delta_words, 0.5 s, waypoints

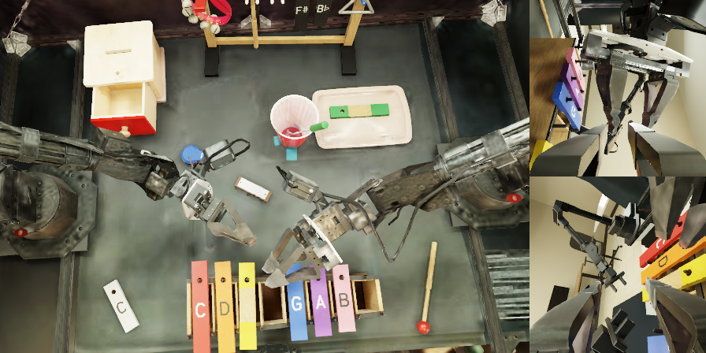R 2 630 30, -83 12 -54, -13 91 40, 45. L -35 649 86, 84 0 -54, 0 -100 0, 18. Camera 854, -1 96 28, 100 1 0

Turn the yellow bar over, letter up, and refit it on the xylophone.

R right 29 down 27 near 6 tipaway 33 ccw 2 tipleft 9 open 15 L left 4 down 54 near 3 cw 36 open 7
